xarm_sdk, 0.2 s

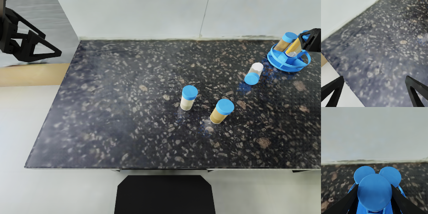R 718 -534 126, 92 -5 -39, -6 -100 0, 47. L 560 329 211, 46 -48 -75, -71 -70 1, 99. Base. Camera 219 25 458, 50 0 -87, 0 -100 0
right.set_servo_cartesian([718.2, -533.7, 125.7, -180.0, -66.8, -3.2])
right.set_gripper_position(399)
left.set_servo_cartesian([560.5, 328.6, 211.3, 179.4, -41.8, -45.0])
left.set_gripper_position(843)
base.move(0.0, 0.0, 0.0)

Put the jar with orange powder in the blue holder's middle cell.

right.set_servo_cartesian([718.3, -536.5, 125.0, -179.5, -67.2, -3.9])
right.set_gripper_position(27)
left.set_servo_cartesian([560.3, 328.6, 211.5, 179.4, -41.8, -45.0])
